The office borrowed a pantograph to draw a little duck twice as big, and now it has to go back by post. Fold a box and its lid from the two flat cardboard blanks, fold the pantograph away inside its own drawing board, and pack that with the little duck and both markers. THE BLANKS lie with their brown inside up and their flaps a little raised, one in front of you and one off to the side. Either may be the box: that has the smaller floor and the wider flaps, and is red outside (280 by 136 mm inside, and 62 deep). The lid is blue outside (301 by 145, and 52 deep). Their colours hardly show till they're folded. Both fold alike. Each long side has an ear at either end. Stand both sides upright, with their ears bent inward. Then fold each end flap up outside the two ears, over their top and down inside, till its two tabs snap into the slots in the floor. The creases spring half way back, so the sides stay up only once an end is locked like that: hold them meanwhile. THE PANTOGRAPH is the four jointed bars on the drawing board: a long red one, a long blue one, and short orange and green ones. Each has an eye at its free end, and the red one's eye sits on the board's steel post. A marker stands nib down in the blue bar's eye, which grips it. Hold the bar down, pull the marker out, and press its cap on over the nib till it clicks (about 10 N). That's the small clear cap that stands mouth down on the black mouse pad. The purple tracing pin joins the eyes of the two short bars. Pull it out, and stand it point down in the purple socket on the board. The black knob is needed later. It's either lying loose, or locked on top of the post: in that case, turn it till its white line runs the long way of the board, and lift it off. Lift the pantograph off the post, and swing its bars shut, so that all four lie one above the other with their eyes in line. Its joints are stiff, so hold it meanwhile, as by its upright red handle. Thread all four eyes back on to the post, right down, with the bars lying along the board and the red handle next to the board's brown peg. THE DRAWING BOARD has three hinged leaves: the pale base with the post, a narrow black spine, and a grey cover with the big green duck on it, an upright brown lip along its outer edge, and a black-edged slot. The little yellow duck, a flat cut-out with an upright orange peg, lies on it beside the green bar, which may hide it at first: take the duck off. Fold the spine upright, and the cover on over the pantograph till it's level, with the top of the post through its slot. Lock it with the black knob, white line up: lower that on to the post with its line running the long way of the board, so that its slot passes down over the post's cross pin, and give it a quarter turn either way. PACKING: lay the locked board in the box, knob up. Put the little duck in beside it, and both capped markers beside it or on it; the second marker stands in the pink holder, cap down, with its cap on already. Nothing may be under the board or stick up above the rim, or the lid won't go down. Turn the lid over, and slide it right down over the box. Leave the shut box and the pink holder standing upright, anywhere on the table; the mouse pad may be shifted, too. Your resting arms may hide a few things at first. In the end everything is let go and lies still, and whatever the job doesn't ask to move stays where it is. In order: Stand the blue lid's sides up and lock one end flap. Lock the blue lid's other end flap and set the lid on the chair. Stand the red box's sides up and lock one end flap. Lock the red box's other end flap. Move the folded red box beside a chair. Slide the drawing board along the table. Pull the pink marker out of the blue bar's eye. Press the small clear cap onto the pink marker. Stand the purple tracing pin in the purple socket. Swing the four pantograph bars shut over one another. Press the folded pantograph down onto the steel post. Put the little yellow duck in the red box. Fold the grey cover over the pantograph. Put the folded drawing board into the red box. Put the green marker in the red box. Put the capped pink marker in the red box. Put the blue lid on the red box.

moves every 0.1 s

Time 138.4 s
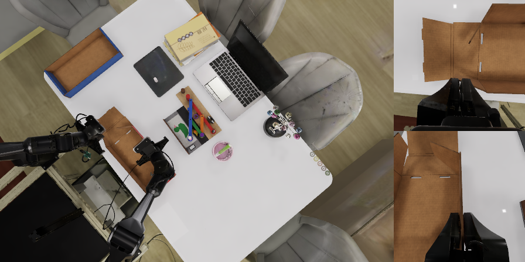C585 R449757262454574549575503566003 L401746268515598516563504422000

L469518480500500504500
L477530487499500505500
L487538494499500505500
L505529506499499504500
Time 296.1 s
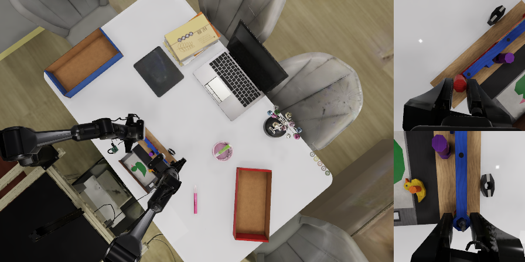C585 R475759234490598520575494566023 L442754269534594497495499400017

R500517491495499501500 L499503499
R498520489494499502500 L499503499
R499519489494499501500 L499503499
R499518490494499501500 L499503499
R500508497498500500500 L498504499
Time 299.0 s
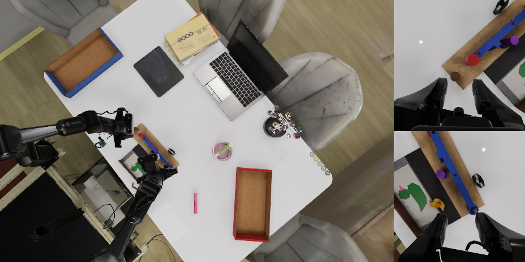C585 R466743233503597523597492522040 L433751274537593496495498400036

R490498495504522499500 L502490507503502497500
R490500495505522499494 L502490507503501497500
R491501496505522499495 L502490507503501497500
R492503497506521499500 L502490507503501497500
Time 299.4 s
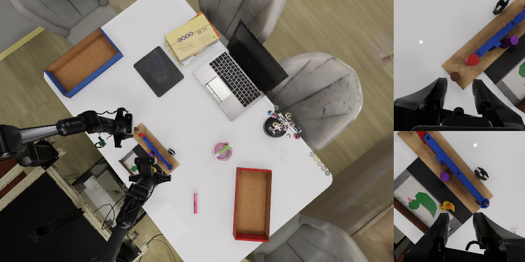C585 R460743231508596525600493498034 L433751274537593496495498400036

R493505498507521499500 L502490507503502497500
R493507497507521500500 L502490507503502497500
R494508497506520501500 L502491506503501497500
R498506498505515500500 L502492505502501498500
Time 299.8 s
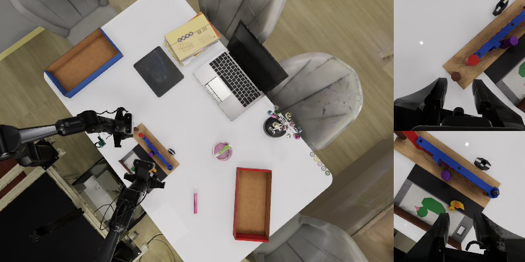C585 R455746229511595528597496474033 L433750275538593496494498400036

R500505499505512499500 L502493505502501498500
R501505500505510499500 L502493505502501498500
R501505500504509499500 L502493505502501498500
R501505501504508499500 L502493505502501498500
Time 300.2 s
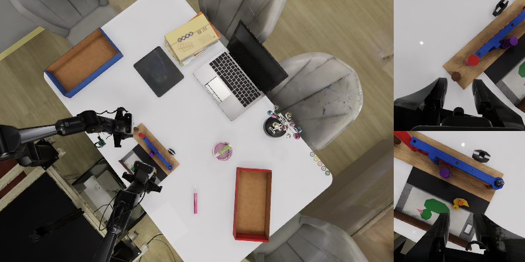C585 R453748227513595529592499462033 L433750275538593496494498400036

R503503502503506499500 L501493505502501498500
R503502501503506499500 L501493505502501498500
R503502500503506499500 L502494505502501498500
R503502500503505498500 L502495504
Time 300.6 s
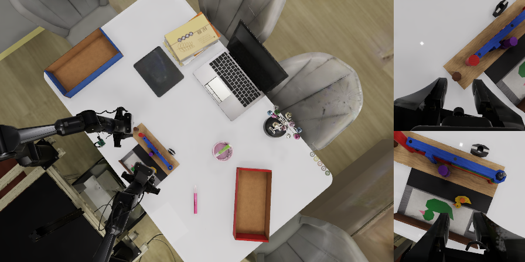C585 R451749226513595530589502454033 L433750275538592496494498400036

R505501501502502498500 L502495504
R506500503502500497500 L502495503
R507499504501499497500 L502495503
R507499504501499497500 L502495504
R507499504501499497500 L502495503
R507499503501499497500 L502495503
R507499503501499497500 L502495503
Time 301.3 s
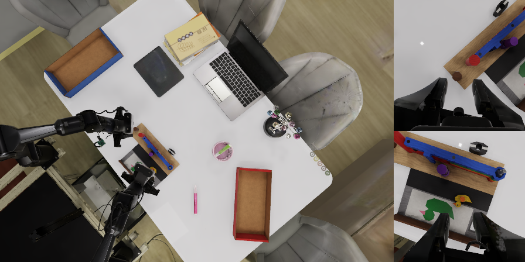C585 R451750226514594530588502453033 L433750275538592496494499400036

R506500504501499497500 L502495503
R505499504501499497500 L502495503
R505499504 L502496503
R505500503 L501497503
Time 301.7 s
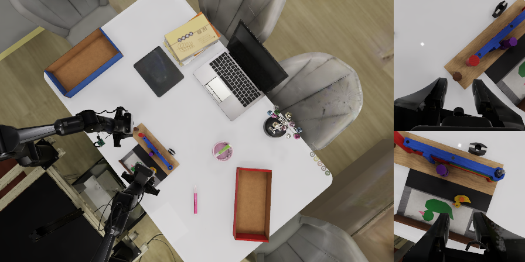C585 R451750226514594530588502453033 L433749275539592497494499400036

R505500503 L501498503
R505499504 L501498502
R505500503
R505500503
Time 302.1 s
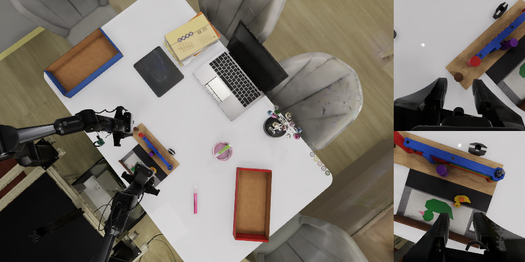C585 R451750226514594530588502453033 L434749276539592497494500400036

R505500503
R505500503
R509509509501499498500 L504512500
R512519514501499498500 L509523499500499500500
R512524515501499498500 L509529499
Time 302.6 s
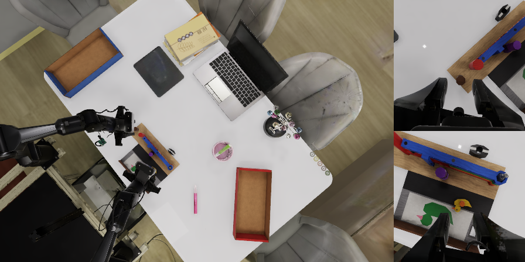C585 R453753228515594531589501454033 L435751277541591499494501400036

R512524514 L505533497
R512520513502499497500 L501531495
R511519512502499498500 L499529495
R509512509 L498522494
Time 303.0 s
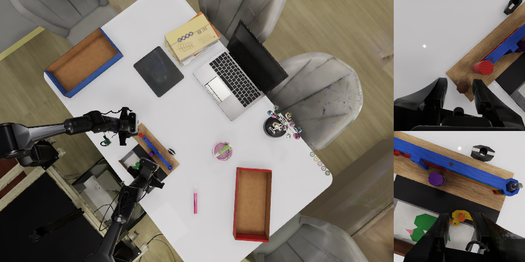C585 R455760231516593532589500455033 L437758277541591499495501400036

R506507505 L498515494
R505502503501500499492 L498510494499500502492
R504500502501500499492 L498509495499500502492
R504500502500500499485 L497509495499500502485
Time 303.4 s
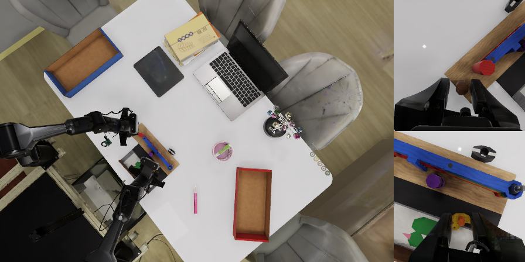C585 R455761232516593532589500455024 L437759277541591499494502400027

R504500501500500499485 L497509495499500502485
R504500501500501499487 L497509495499500502486
R503501501500501499491 L497509496499500502489
R503501501500501499493 L497508496499500502493
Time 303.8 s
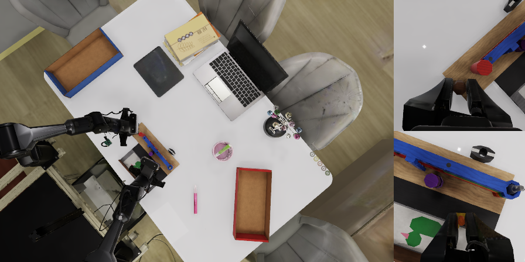C585 R456761232517593532589500454009 L437759277541591499494502400018

R503501501500500500494 L497509496499500502493
R502501501500500500495 L497509496499500502493
R502501501500499500495 L497509496
R502494501 L497508496
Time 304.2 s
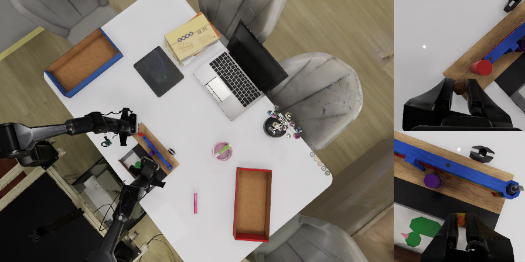C585 R456761232517593532589500455009 L437759277541591499494502400018

R502488501 L497509496
R502485501500501500492 L497508497
R503484501 L497508497
R503484501 L497508497
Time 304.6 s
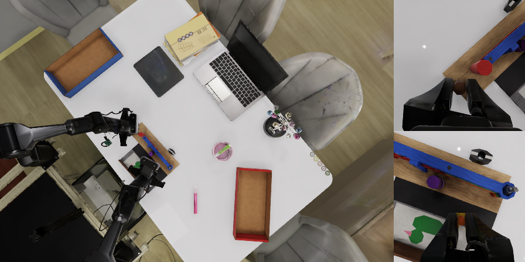C585 R456758232517593532589499455009 L437759277541591499494502400018

R502485501 L497508497
R502485500 L497508497
R502485500 L497508497
R502485501 L497507497
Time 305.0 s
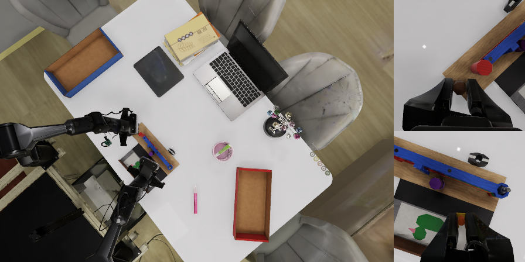C585 R456755232517593532589499454009 L437759277541591499494502400018

R502488501 L497507497
R502491501 L497507497
R502494501 L497507497
R502494501 L497507497
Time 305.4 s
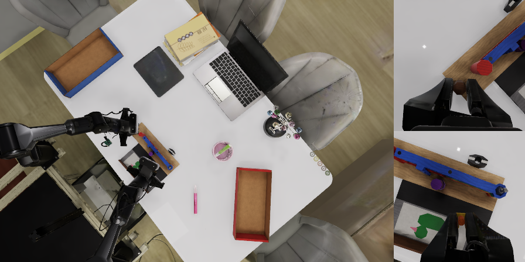C585 R456754232517593532589499454009 L437759277541591499494502400018

R502494501 L497507497
R502494501 L497507497
R502494501 L497507497
R502494501 L497507497
R502495501 L497507497
R502497500 L497507497
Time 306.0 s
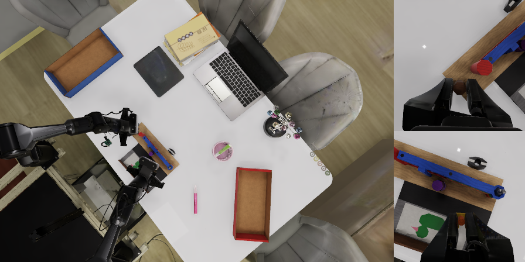C585 R456753232517593532589500454009 L437759277541591499494502400018

L497507497
L497507497
L497507497
L497507497
R501485499 L499503498
R501470498 L500500500500500500490
R501470498 L501499500
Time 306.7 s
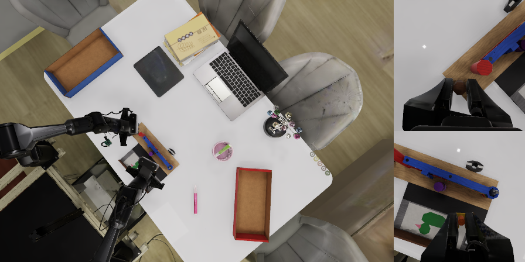C585 R457747232517593532589500454009 L437759277541591499494502400018

R514478491500504500492
R526489484500507500492
R525495485500507500492
R528499485500507499492
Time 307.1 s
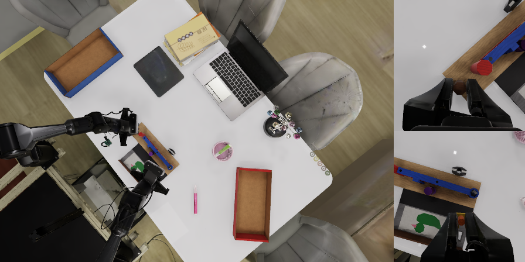C585 R464742229520593532585500448009 L437759277541591499494502400018

R531503484501507499492
R535505482501507499492
R537506482501507499492
R538505483502508498492
